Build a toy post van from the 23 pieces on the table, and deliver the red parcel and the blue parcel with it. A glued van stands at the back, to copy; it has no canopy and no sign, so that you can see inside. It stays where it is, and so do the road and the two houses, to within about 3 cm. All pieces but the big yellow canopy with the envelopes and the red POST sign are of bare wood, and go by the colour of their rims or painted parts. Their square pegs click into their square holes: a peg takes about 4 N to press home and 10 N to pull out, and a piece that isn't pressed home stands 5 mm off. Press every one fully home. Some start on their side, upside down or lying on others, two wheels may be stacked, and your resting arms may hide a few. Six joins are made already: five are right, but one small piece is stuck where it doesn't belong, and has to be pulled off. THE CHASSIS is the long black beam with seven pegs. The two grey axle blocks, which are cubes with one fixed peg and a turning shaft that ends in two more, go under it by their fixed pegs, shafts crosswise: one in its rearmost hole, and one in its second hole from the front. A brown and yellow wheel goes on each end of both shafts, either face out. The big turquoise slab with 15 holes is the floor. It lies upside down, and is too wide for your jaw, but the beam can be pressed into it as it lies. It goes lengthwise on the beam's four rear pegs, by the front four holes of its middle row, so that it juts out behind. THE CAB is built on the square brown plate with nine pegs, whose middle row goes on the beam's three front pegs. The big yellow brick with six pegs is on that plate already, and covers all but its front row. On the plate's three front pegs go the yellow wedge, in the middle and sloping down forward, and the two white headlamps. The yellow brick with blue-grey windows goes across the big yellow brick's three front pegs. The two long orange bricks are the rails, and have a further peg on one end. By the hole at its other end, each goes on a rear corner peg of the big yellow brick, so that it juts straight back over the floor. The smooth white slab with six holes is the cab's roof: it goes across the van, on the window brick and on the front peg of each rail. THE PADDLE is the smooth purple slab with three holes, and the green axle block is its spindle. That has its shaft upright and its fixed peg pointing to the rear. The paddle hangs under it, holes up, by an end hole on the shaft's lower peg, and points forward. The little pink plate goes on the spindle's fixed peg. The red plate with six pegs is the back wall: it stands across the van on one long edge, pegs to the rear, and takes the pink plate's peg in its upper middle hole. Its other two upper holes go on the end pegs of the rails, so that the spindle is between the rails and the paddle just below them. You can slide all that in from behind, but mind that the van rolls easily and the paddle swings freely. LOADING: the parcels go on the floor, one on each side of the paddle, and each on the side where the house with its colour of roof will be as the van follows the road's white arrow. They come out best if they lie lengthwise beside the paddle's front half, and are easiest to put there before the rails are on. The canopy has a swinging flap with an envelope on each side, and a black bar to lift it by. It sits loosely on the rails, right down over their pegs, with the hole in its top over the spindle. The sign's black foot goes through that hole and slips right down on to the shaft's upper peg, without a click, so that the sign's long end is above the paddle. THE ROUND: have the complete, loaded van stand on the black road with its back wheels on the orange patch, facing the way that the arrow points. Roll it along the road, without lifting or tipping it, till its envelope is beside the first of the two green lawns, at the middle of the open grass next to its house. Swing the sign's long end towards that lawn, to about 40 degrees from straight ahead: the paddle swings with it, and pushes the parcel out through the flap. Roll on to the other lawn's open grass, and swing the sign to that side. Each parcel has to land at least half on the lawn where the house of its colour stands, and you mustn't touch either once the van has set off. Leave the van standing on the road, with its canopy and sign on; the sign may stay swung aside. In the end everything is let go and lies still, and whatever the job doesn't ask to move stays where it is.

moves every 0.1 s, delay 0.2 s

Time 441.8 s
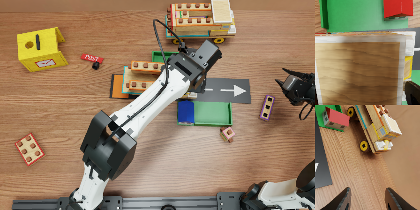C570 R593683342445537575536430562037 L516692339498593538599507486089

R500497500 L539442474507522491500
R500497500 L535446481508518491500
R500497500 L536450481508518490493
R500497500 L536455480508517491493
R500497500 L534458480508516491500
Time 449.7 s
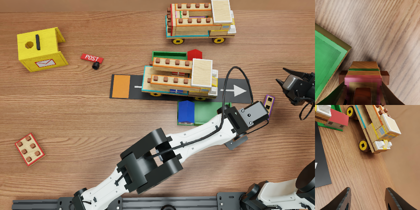C570 R593682342445537575536430561037 L557717302522597513552499414030

L502497501
L502497501
L502497501
L501497501
L501497501
L501497501
L501497502
L501497501
L501498501
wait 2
R495498501494503504500 L501496501
R490496502488506508500 L502494502
R487495503483509512506 L502489501
R485494504480511513506 L499486500
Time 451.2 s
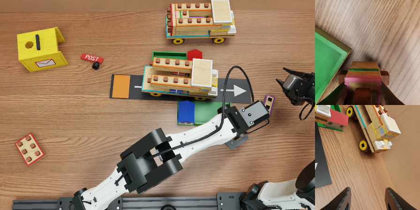C570 R592682341446538575539433563037 L558716303524596513551499414030

R486494505479512514509 L498481500499498498490
R488492507479513513507 L499476501500496494490
R489490508481513512510 L496464504500493489490
R490489507482513511506 L494454505500491485490
R493491506485511509500 L491462503498491488490
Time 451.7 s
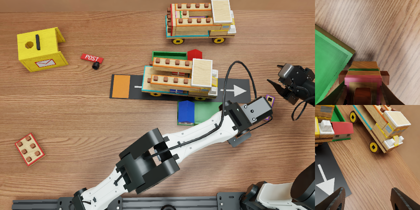C570 R585680342447548570558461571054 L559706305530594516554497416030

R493490507486510508506 L487469505497491488490
R492490507485510509506 L485476508496490488490
R492491507487509508500 L484481507496491490490
R492491507487509508500 L483478511496491489490
R491491506486510508500 L482476513496492487490
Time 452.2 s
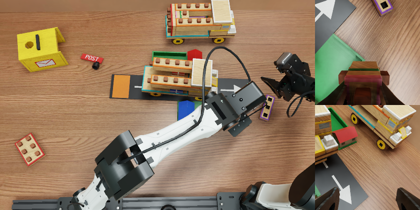C570 R581678343448554566568480570060 L556691311543587522562489422030

R491491506488509507500 L482480511496492488490
R491492507487509508500 L480482514496492488490
R490492506486509509500 L480483515496492487490
R491492507487509508500 L481487513495493488490
R490494507486509508500 L478487515495493488490
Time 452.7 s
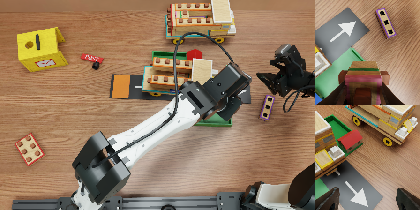C570 R577675343448559562576499565060 L550679321556578528567477429030

R490496507484509509500 L479487517496493487490
R491497508486508508500 L481490514496494488490
R491499509485509509500 L479491516495494487490
R489500508483510510500 L479492517495494486490
R490500508485509509500 L482495513495495487490
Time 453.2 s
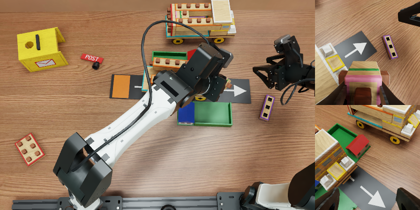C570 R573671344447563557581517556060 L542671332566566536569466437030

R489499508484509509500 L481495514495494486490
R488499508482510510500 L481494515495493484490
R490500508486508508500 L484499510494495488490
R489500509485509509500 L483500510493494487490
R487499508482510510500 L484499511495493484490
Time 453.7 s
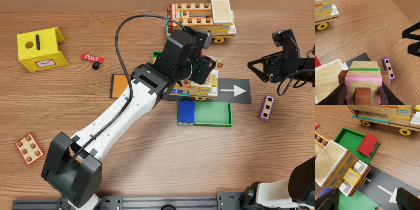C570 R568669345444566551582537543060 L533665344573552545568453444030

R484497509480510512500 L483499512495492481490
R484497509479511512500 L483502511493491480490
R484497509479512513500 L488506504492491480490
R482497509479512513500 L492509499492491480490
R481497509479512514500 L496512495491494486490
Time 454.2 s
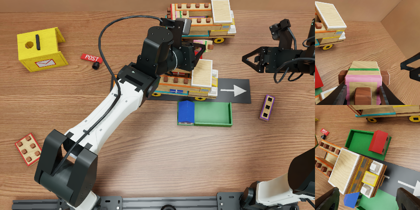C570 R563666346440568542580556523060 L527660353577531556561438450030

R480497509479512514500 L496513494491496493490
R480497508478511515500 L497510494493498497490
R480497508478511515500 L497508495496498498490
R480497508479511515500 L498508495497499499490
R479498508479511515500 L498508495497499500490
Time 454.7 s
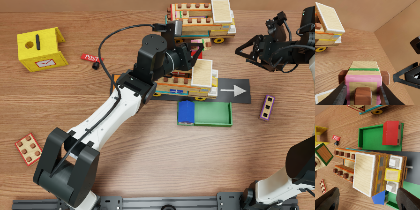C570 R557663347435568534571571495060 L527661353578524558555429456031

R478498507478511515500 L498507496
R478498507478511515500 L499504497
R479499507477511515500 L500502498
R479499507477511515500
R479500507477511515500
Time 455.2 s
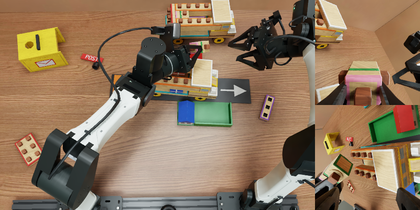C570 R550661349428563528555577467060 L526662352577525558555428458031

R479501507477511515500
R479501507477511515500
R480501508478511515500
R485502507483507511500
R486504506483506511500
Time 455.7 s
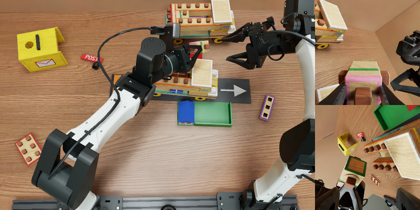C570 R544660350421557524535573442060 L526662352577525559555428459031

R486506506484506510500
R485505506485506510500
R484506505484506510500
R485509502482506510500
R485510501482506510500
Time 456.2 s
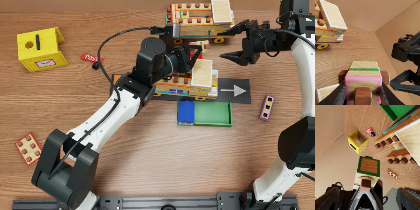C570 R540658352417550524520568429060 L526662352577525559555428459031

R488510500485504508500
R491509499489502505500
R493506499493500503500
R494507500495499502500
R494507500496499501500
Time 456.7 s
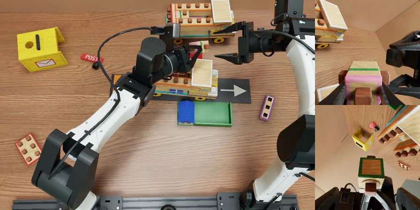C570 R538659353415547523510559420060 L526662352577526559555428459031

R494507500497499501500
R495508500497499501500
R497508501
R499507502
R500506501
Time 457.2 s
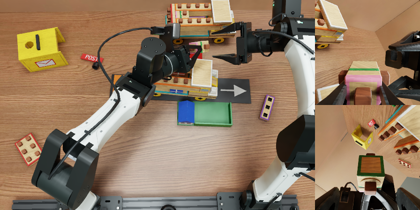C570 R536659352414546522510557419060 L526662352577526558555428459031

R500503500
hold
hold
hold
R493503502
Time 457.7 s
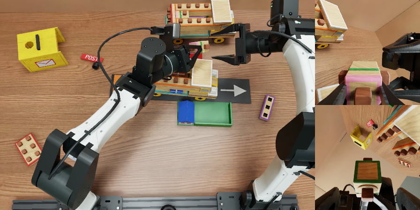C570 R536661352414546521510556418060 L526662352577526558555428459031

R487506503
R487506500
R489505499
R492503501
R493501501
R493501500
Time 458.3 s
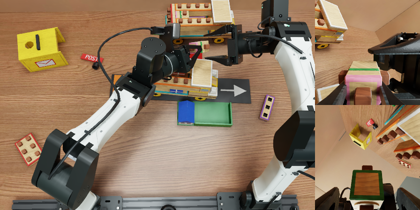C570 R531664354413545520511557419060 L526662352577526558555428459031

R496500500
R497500501
R497500502
R495500502
R497500501
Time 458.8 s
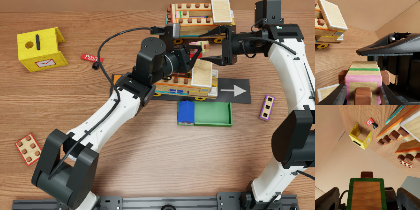C570 R528665354413545520510556418060 L526662352577526558555428459031

hold
R502499500
R503499500
R503498500
R502496500
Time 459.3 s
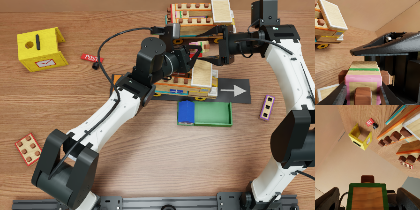C570 R527666355413546520510555417060 L526662352577526558555428459031

R501495500
R501495499
R501494499
R500494499
R500495499
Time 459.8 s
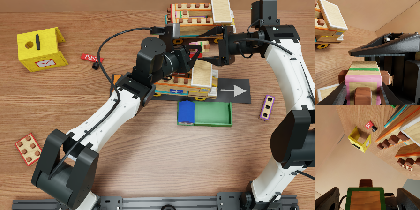C570 R527667355414547520510555417060 L526662352577526558555428459031

R500495499
R500497500
hold
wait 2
R500500500500499500460
R500499500501499500460
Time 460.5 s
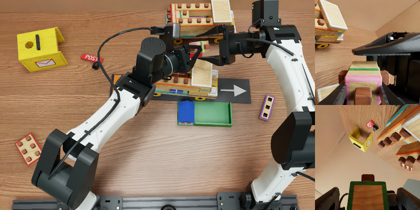C570 R527666355414547521510556418060 L526662352577526558555428459031

R500499501501499500478
R500499501501499500488
R500499501501499500488
R500499501501499500488
hold
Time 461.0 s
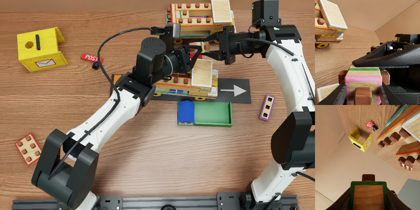C570 R527666354414547521511556418031 L526662352577526558555428459031

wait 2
L500502501
L500502501
L500502501
L500502500
L501502500
L501502500
L500502500
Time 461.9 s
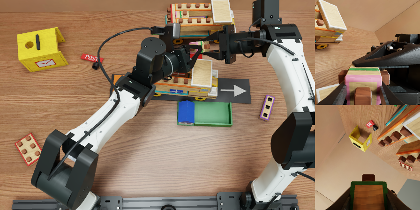C570 R527665355414547521511557418031 L526662352577525559555428458031

L500502500
L501502500
L501502500
L500502500500500500523
L500502500500500500523
L500502500499500500516
R501502500 L500502500
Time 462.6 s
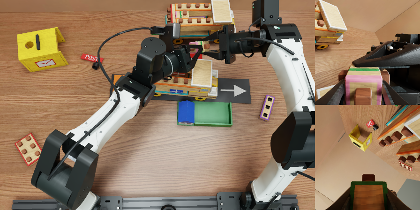C570 R527665355414546520512558420031 L526662352577525559556428458052

R501502500497502500490
R501502500497502500490
R501502500497502500490 L499501499
R501502500 L497500498
R501502500 L493499494
R501502500 L489497491
R509509489499497497490 L483490486
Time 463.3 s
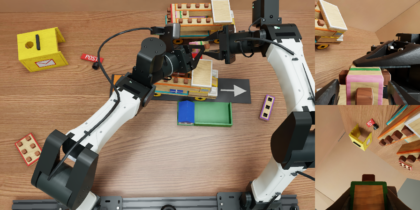C570 R527665355414546520511557419031 L526663352577526559556428459053

R518515479499494493490 L478481483
R525519472501491491490 L475478481503500499500
R531519475505490489490 L481483488503500499500
R532520475507488489490 L490490493
R531521474507487488490 L497495495
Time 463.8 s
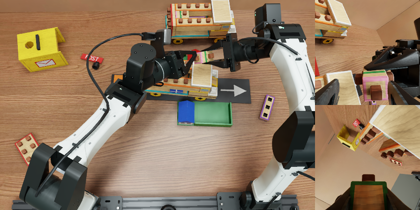C570 R533669346416552511518548414031 L518660347576527560557428460053

R531523475507486488490 L498495496
R533526474506485488490 L498493497
R533528473504485488490 L498493497
R535529473503485488490 L499493497
R535529473502485488490 L499494497
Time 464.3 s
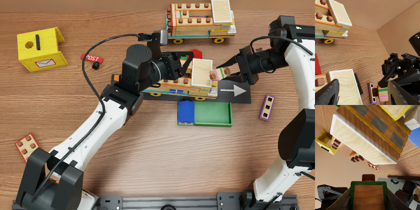C570 R545676336422563502535546419031 L517661346576527559556428460053

R536529472501485488490 L500497499
R537530473500484488490
R537531473499484487490
R538531474499484487490
R538531474498483487490
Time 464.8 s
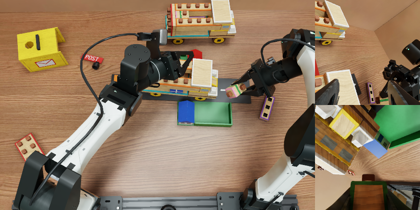C570 R559685327432573492552540425031 L517659345577525559555428458053

R539530475497483487490
R538530476496483487490
R538531478495483486490
R539532480495482486490
R536529483496483487490
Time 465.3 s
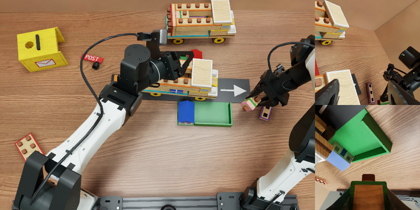C570 R573695321446582481569529433031 L517659345577525559555428458053

R535529487495483487490
R532528491495484487490
R529526493495485488490
R523517495497488490490
R520513498498489491490
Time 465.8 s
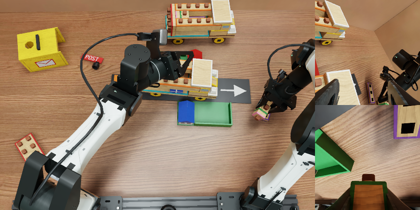C570 R584706318463588469582515445031 L517659345577525559555428458053

R517511501499490492490
R516512503498491493490
R514509504499492494490
R513507504499492494490
R511506504499492494490
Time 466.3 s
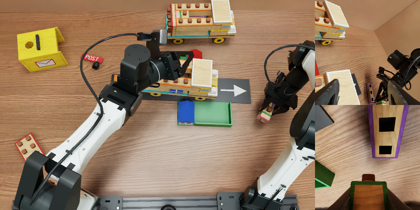C570 R589711319472589464587507451031 L517659345577525559555428458053

R510507504499492494490
R509507504499492495490
R507505503500493496490
R505503503500494497490
R503501502500494497490
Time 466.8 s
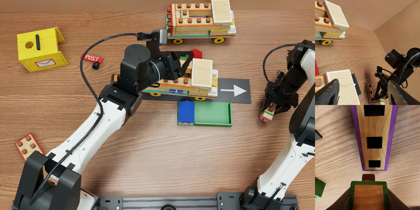C570 R592714320478590463589503454031 L517659345577525559555428458053

R502500501500495498490
R502500501500495498490
R501500501500495499490
R501500501500496499490
hold
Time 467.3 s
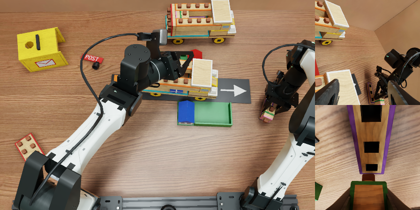C570 R593714320480590462590501457031 L517659345577525559555428458053

hold
hold
hold
hold
hold
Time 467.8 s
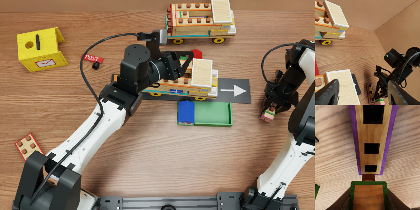C570 R593714320482591462591501459031 L517659345577525559555428458053

R501503499
R502505498500499500490
R502505497
R501505496
R501505495
R500505494
R500505494
R500505493
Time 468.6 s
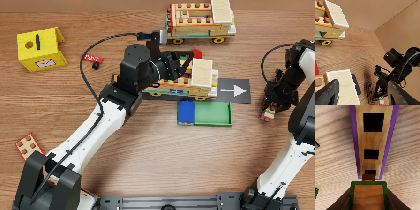C570 R594715321483591463592501460031 L517659345577525559555428458053

R500506493
R499506493
R499506492497501501490
R499506492497501501490
R499507492497500501490
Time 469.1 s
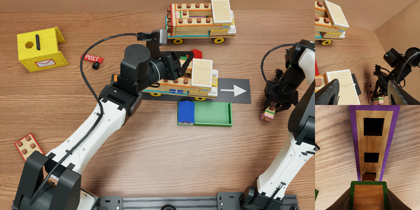C570 R594716322483592464592501460031 L517659345577525559555428458053

R499508492
R499509492
R499508491497501501490
R499506491497501501490
R499505491497501501490
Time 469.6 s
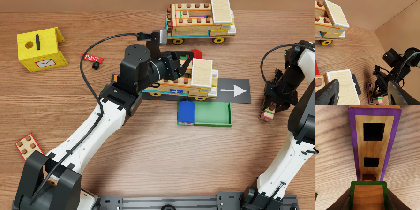C570 R594717322483592464592501461031 L517659345577525559555428458053

R499505491497501501490
R499505491497501501490
R499505491497501501490
R499505491497501501490
R499505491497501501490
R499505491497501501490
R499505490497501501490
R498505490497501501490
R498505490497501501490
R498504492497501501490
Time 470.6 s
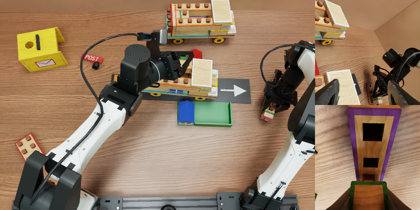C570 R594717321484591463592500461031 L517659345577525559555428458053

R498504493
R498504493
R498504493
R498504493
R498504493
R498504493
R498504493
R498504494
R498504494
R498504494
R498504494
R498503494
R497503494498500501490
R497503492497501501490
R497503489496502501490
R496503488496502502490
R495503487496502502490
R497504492497502501490
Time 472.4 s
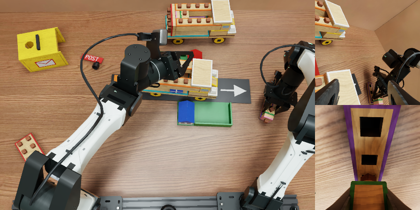C570 R594717320484591462592500461031 L517659345577525559555428458053

R499505496499502500490
R501505499501502499490
R502505500
R501505499
R501505499
R501505499
R501505499
R501505499
R501505499
R501505499
R501505499
R501505499
R501505499
R501505499
R501505499
R501505499
R501499500500501500490
R500494501500500500490
R500492502
R501490503
R501489503501495499490
R500489503502491499490
R500490504502484499490
